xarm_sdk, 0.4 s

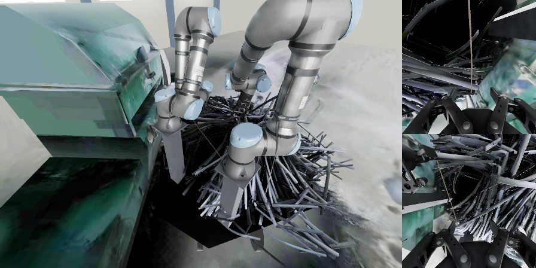R 329 -37 251, -18 14 -97, 76 -61 -23, 88. L 287 290 138, 9 41 -91, -90 42 10, 88. Camera -483 -446 846, 57 51 -65, 66 -75 0
right.set_servo_cartesian([329.0, -37.1, 251.0, -166.7, 0.3, 51.2])
right.set_gripper_position(850)
left.set_servo_cartesian([287.5, 290.3, 138.1, 173.5, 24.0, -117.8])
left.set_gripper_position(850)

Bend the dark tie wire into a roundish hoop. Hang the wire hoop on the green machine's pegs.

right.set_servo_cartesian([212.7, -29.5, 143.9, -155.8, 7.1, 68.7])
left.set_servo_cartesian([287.4, 290.3, 138.1, 173.4, 24.0, -117.8])
